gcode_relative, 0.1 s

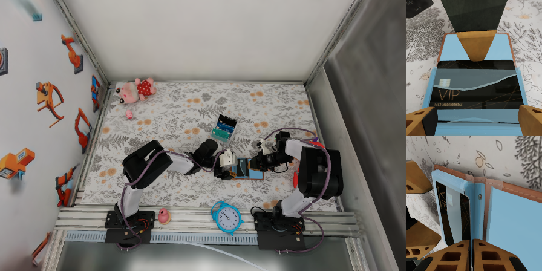R 229 -209 27, -4 71 -70, 0 -70 -71, 1. L 229 -134 28, 1 -87 -49, -100 -1 0, 66. Camera -118 -12 946, 48 2 -87, 2 -100 -1

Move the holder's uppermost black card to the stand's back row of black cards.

T1 G91 G1 X0.3 Y0.8 Z1.0 A0.3 B0.1 C0.0 S0.0
T2 G91 G1 X0.0 Y0.0 Z0.0 A0.0 B0.0 C0.0 S66.2
